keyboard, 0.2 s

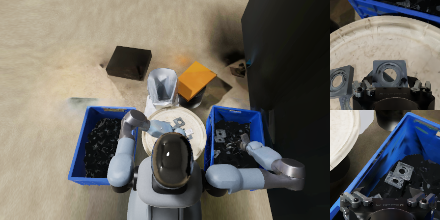R 541 1402 495, -20 87 46, 92 0 40, 97. L 207 1435 553, 31 89 33, 34 22 -91, 75. Camera 1471, 2 87 48, 100 -2 0

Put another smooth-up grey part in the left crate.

R> x1 L> r2 w1 x41
